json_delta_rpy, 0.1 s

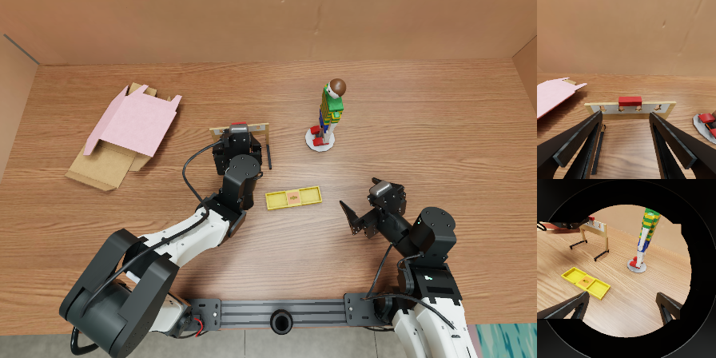R 255 -186 131, 82 45 -36, 52 -84 13, 94. L 403 100 145, 96 7 -27, 6 -100 -2, 63. Camera 55 32 784, 35 -1 -94, -3 -100 0

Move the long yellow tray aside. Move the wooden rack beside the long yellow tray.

{"right": {"position": {"x": 1.6, "y": 6.5, "z": -4.8}, "rotation": {"roll": -2.3, "pitch": 1.6, "yaw": 2.8}}, "left": {"position": {"x": -0.2, "y": 0.4, "z": 0.0}, "rotation": {"roll": -0.1, "pitch": 0.0, "yaw": 0.2}}}
